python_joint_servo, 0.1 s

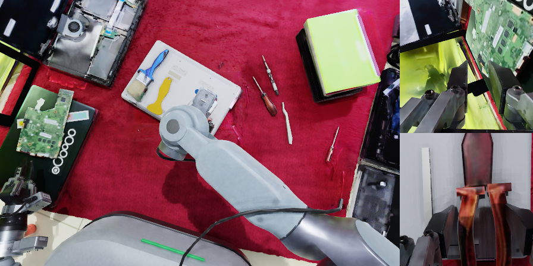R joints -33 81 -46 74 105 -7 72, 385 32 49, 23 -5 -97, -24 -97 -1, 51. L joints 108 -40 11 -82 4 19 -72, 113 479 121, 84 39 -37, -34 -15 -93, 21. Camera 271 2 758, 11 3 -99, 28 -96 0
right.servo_j([-0.571, 1.406, -0.801, 1.296, 1.837, -0.116, 1.253])
right.gripper.move(0.051)
left.servo_j([1.892, -0.699, 0.196, -1.426, 0.064, 0.330, -1.250])
left.gripper.move(0.021)

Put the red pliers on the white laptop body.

right.servo_j([-0.570, 1.408, -0.804, 1.295, 1.835, -0.115, 1.250])
right.gripper.move(0.010)
left.gripper.move(0.022)
